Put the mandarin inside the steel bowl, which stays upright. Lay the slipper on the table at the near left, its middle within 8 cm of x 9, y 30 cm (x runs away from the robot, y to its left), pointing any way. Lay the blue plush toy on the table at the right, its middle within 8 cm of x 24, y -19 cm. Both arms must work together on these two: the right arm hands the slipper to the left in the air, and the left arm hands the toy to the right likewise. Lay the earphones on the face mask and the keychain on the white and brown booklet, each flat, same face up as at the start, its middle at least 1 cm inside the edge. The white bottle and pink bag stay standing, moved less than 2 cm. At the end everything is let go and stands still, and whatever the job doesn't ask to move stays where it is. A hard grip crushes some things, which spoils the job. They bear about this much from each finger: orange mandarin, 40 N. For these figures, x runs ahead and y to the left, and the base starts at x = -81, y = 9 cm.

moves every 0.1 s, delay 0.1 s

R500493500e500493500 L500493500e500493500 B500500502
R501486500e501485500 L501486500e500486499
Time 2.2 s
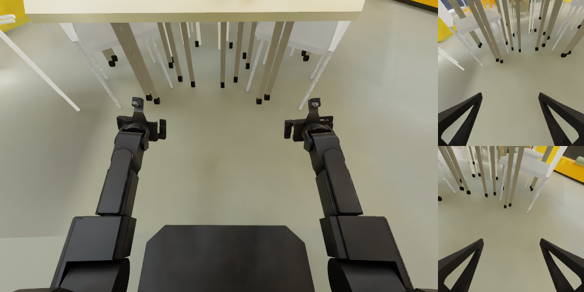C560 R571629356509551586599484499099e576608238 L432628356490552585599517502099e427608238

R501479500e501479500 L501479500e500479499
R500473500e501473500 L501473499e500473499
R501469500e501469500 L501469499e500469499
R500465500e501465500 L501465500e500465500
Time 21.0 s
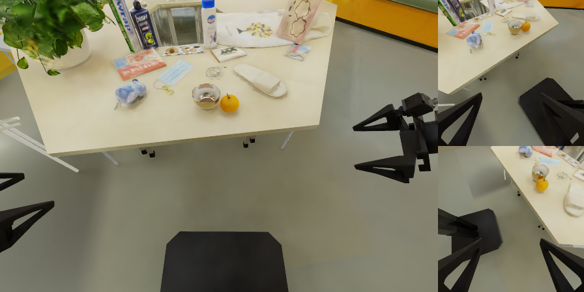C560 R574586299433570525534500594099e637555220 L410586278542564564584501445099e388553171

B520506495
B520506495
B519506495
B519506495
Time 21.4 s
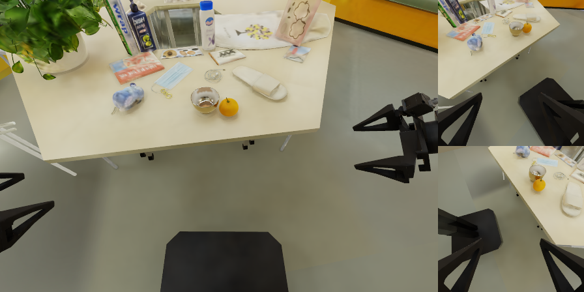C560 R575580301433570524533500594099e639549223 L412580278541564565584501446099e391547171

B519505496
B519505495
B520505495
B520505495
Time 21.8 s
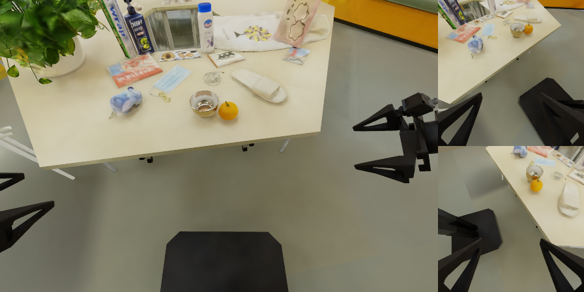C560 R577586298433570523532500595099e642555221 L414586274541564565585501447099e394553167

B520506495
B520506496
B520506496
B519506496
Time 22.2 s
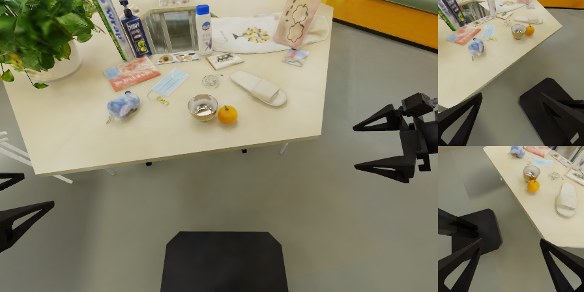C560 R574591299433570524533500594099e639560221 L411591277541564565584501446099e390558170

B519505495
B519505495
B519505495
B520506495
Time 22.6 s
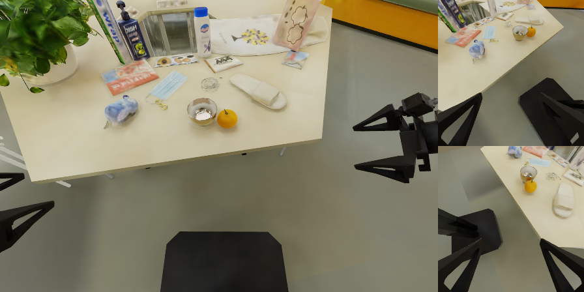C560 R577584298433570524533500594099e642553220 L414584276541564565584501446099e393551169

B520506495
B520506495
B520506496
B520505496
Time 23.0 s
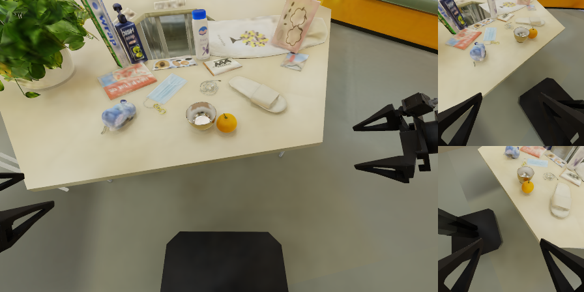C560 R574584299433570524533500594099e639553222 L411584276541564565584501446099e390551169

B519505496
B519505495
B519505495
B519506495
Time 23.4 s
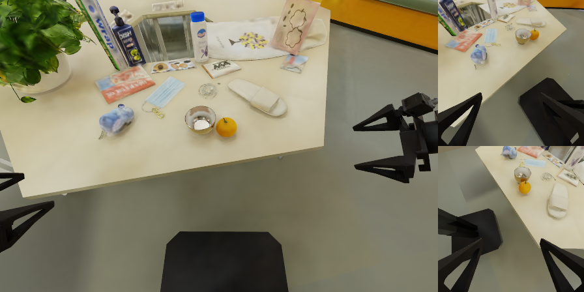C560 R575584304433570524533500595099e640553226 L412584280541564565584501446099e391551173

B520506495
B520506495
B520506495
B520505496
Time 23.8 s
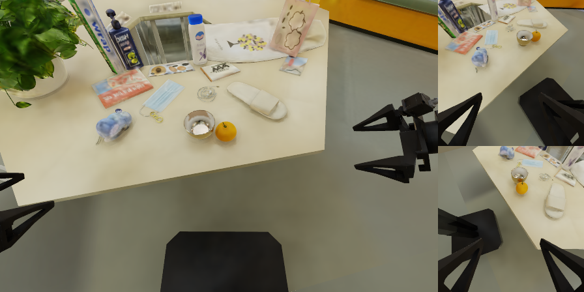C560 R574586302433570523532500595099e639556225 L411586278541564565585501447099e391554171

B519505496
B519505496
B519505495
B519505495
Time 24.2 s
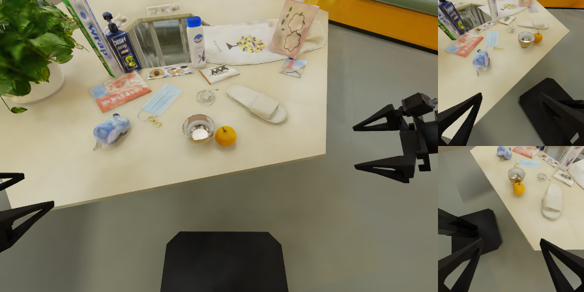C560 R574589300432570523532500595099e639559223 L411590276540564565585501447099e391557169

B520505495
B520506495
B520506496
B520506495
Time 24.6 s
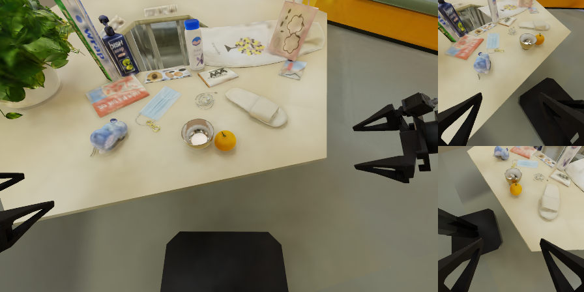C559 R573584301433570524533500594099e638554223 L410584278541564565584501446099e389551171

B520505495
B519505495
B519505495
B519505496
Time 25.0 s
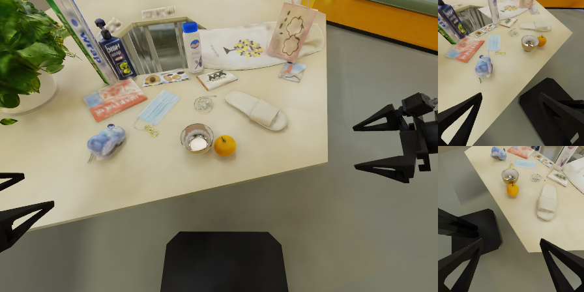C560 R576587304433570524533500595099e641557226 L413587281541564565584501446099e393554174

B519505496
B520505495
B520505495
B520505495
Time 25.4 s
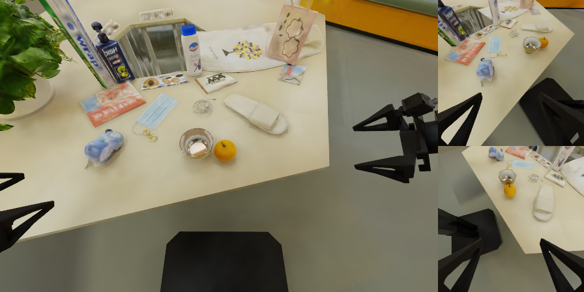C560 R577585301432570523532500595099e642554224 L414585277541564565585501447099e394552170

B520505495
B520505496
B519504496
B519504495
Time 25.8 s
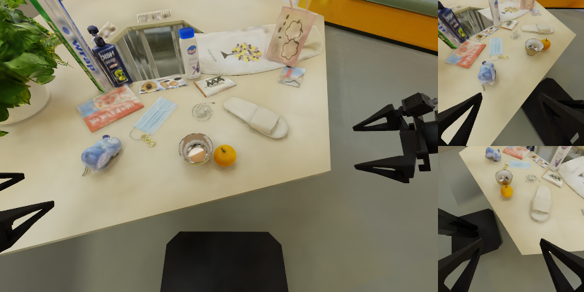C560 R576583298433570523532500595099e641552221 L413583275541564565585501447099e393550167

B519504495
B520504495
B520504495
B520504496
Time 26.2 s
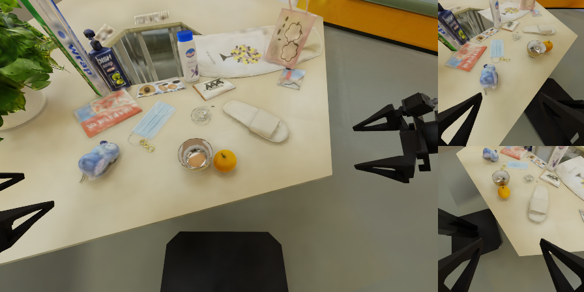C560 R576590298433570524533500594099e641559220 L413590275541564565584501446099e392557169

B520504496
B520503495
B520503495
B520503495
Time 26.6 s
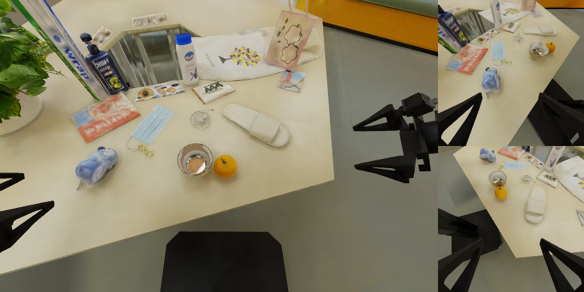C560 R574585300433570524533500594099e639554222 L411585277541564565584501446099e390552170

B515502497
B510501498
B506500499
hold
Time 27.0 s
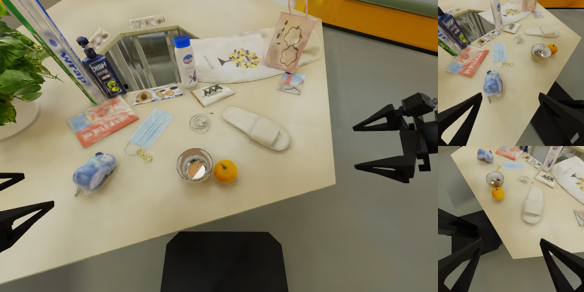C560 R577584300433570524533500594099e641553222 L414584278541564565584501446099e392551171

hold
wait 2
R496500500
R493501500499499499500
R477506500499498498500
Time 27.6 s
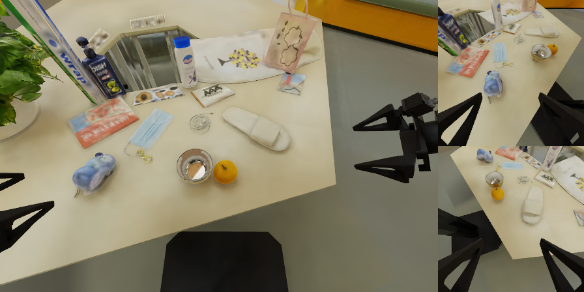C560 R576585300434571523533500594099e640555223 L414584278541564565584501446099e392551171

R464510501499498496500
R444515499499497495500
R431518497498496494500
R423517496498494495500
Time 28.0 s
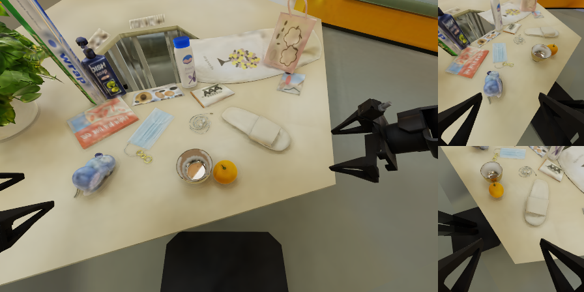C560 R561592301443580521534500594099e634564232 L414584278541564565584501446099e392551171

R422516497499494495500
R424517498498495495500
R423517497498495495500e454528552
R427519498498496494500e454518552
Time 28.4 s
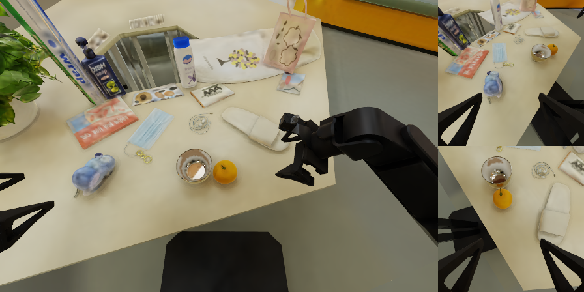C560 R533601302451586516532501595099e617581249 L414584278541564565584501446099e392551171

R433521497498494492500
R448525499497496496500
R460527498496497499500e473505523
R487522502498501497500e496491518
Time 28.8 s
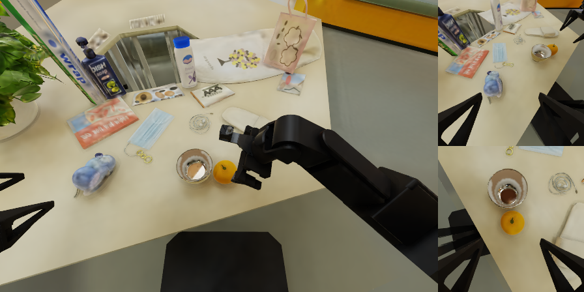C560 R511610301455589511526502596099e603587262 L413584278541564565584501446099e392551171

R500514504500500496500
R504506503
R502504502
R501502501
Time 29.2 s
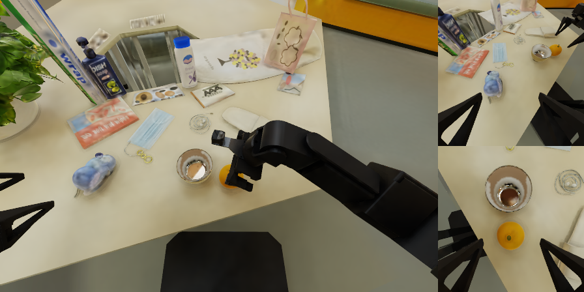C560 R511613301457590511526501596099e602586265 L414584278541564565584501446099e392551171

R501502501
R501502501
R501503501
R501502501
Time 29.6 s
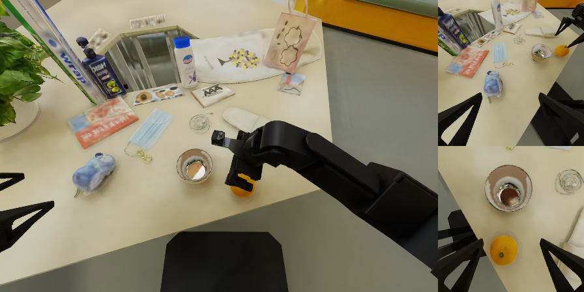C560 R511613301458590511526501596099e602586265 L414584278541564565584501446099e392551171

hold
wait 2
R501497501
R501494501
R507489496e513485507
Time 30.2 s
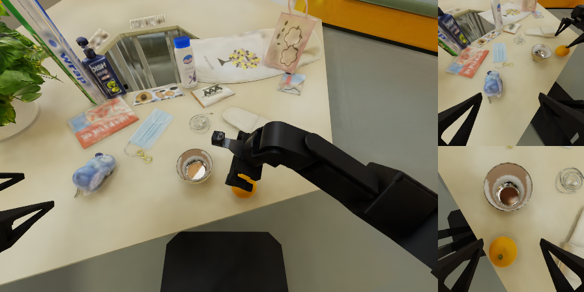C560 R511613302458590511527501596099e604584266 L414584278541564565584501446099e392551171

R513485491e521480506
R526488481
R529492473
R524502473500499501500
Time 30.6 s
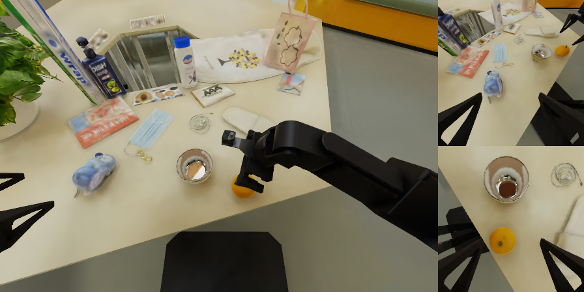C560 R518611299460591512527499596099e610579265 L414584278541564565584501446099e392551171

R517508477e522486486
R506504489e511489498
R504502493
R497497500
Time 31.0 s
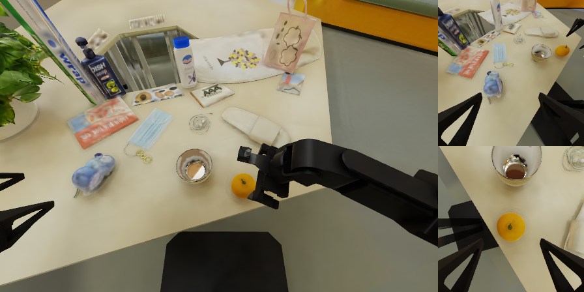C560 R525614292459591511527500596099e619575260 L414584278541564565584501446099e392551171

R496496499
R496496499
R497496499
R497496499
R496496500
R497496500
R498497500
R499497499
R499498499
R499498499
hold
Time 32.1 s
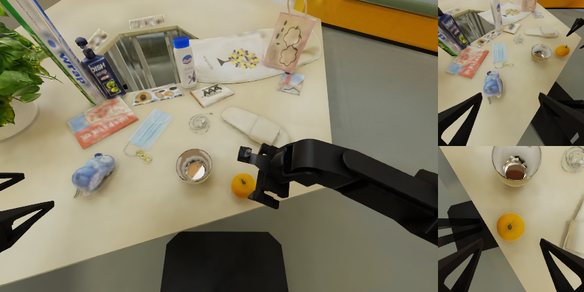C560 R525614292459590512527500596099e619575260 L414584278541564565584501446099e392551171

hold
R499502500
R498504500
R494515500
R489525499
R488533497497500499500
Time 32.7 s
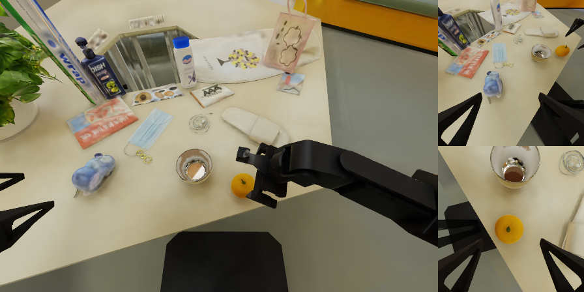C560 R523616293458590514527497596099e618576260 L414584278541564565584501446099e392551171

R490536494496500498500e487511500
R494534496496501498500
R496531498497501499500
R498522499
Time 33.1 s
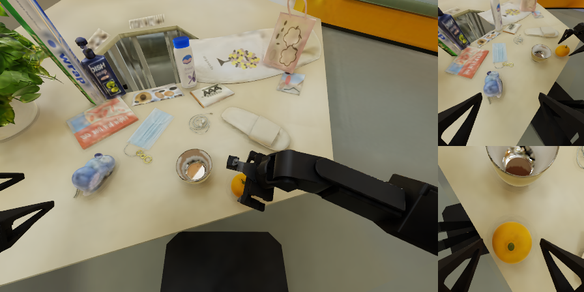C560 R519626293458590513526498596099e613579261 L414584278541564565584501446099e392551171

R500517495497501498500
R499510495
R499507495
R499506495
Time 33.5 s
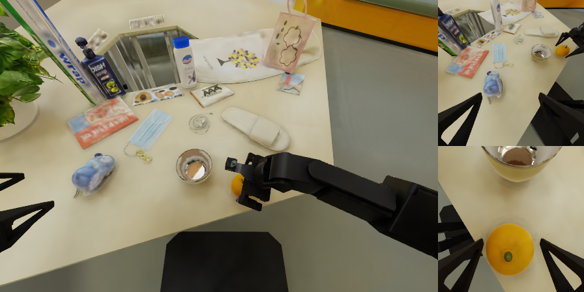C560 R519630294459590513527499596099e612581261 L414584278541564565584501446099e392551171

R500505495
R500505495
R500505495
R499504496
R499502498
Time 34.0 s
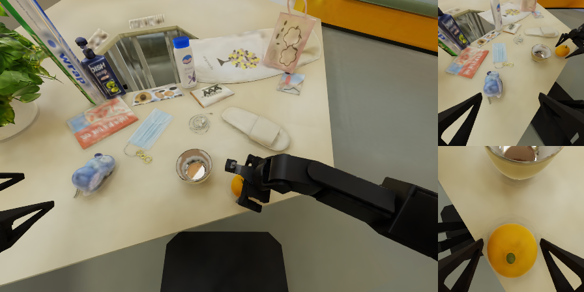C560 R519631293460591512527500596099e612581261 L414584278541564565584501446099e392551171

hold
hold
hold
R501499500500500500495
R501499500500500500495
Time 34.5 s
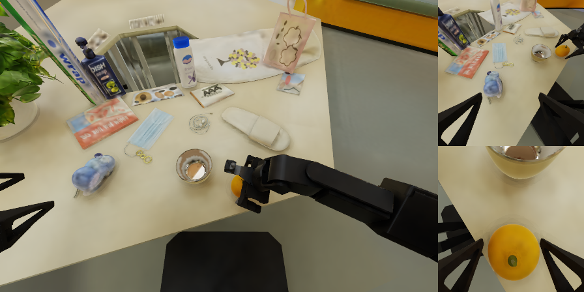C560 R519632293460591512527500596097e612581260 L414584278541564565584501446099e392551171

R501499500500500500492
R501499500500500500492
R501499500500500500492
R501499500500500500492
